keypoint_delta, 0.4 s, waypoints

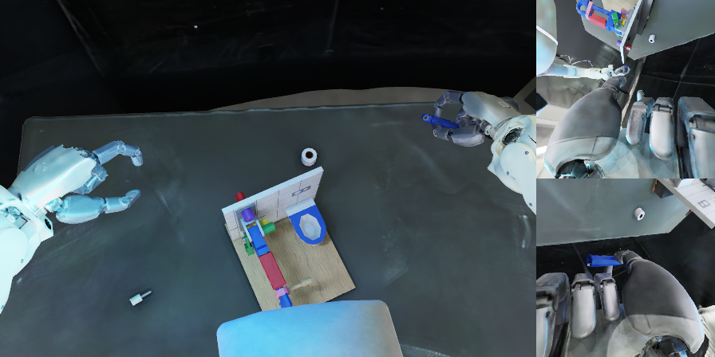R 331 854 422, -54 82 17, -36 -5 -93, 13, tips -38 -86 194, -36 -104 194, -20 -77 98, -1 -80 91, 17 -86 81. L -209 703 249, 71 68 14, 3 -23 97, 38, tips -49 75 197, -47 121 197, -20 75 101, 1 78 94, 18 84 83. Camera 1037, 0 94 33, 100 0 0

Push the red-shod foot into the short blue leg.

R390396473486501456509504477m500500500r500500500 L500500500500499504500501495t500500500i500500500r500500500
